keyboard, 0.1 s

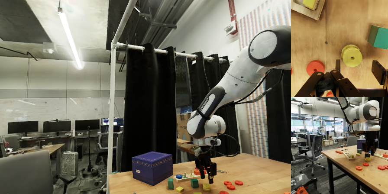R 290 325 765, 1 100 -1, -27 1 96, 53. Camera 369, 1 -14 99, 100 5 0

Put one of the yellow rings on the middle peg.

> a1 f3 s1
